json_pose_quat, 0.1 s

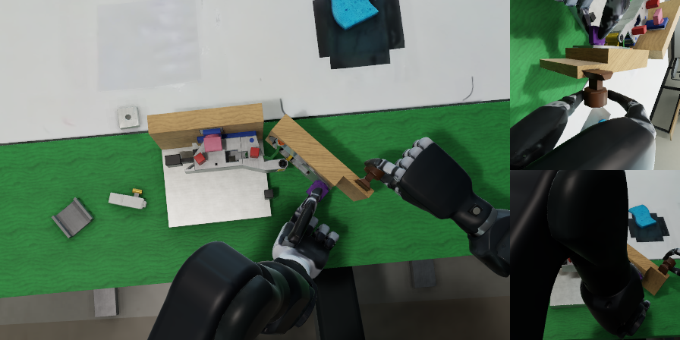R 436 -163 148, 42 62 -66, 45 49 75, 27, tips 6 95 172, 8 141 187, -6 94 121, -25 98 124, -43 98 120. L 413 -79 111, 90 -44 -4, -1 9 -100, 10, tips 5 120 161, 5 157 166, 14 113 108, 34 116 106, 51 119 104. Camera 306 23 1218, 13 -1 -99, -5 -100 0
{"right": {"position": [0.436, -0.163, 0.148], "rotation": [0.100, 0.310, 0.857, 0.399], "gripper": 0.027, "thumb": [0.006, 0.095, 0.172], "index": [0.008, 0.141, 0.187], "middle": [-0.006, 0.094, 0.121], "ring": [-0.025, 0.098, 0.124], "little": [-0.043, 0.098, 0.120]}, "left": {"position": [0.413, -0.079, 0.111], "rotation": [0.388, -0.360, 0.627, -0.572], "gripper": 0.010, "thumb": [0.005, 0.120, 0.161], "index": [0.005, 0.157, 0.166], "middle": [0.014, 0.113, 0.108], "ring": [0.034, 0.116, 0.106], "little": [0.051, 0.119, 0.104]}}

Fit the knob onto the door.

{"right": {"position": [0.437, -0.161, 0.140], "rotation": [0.101, 0.309, 0.857, 0.400], "gripper": 0.000}, "left": {"rotation": [0.388, -0.359, 0.628, -0.572], "gripper": 0.000, "thumb": [0.005, 0.120, 0.162]}}
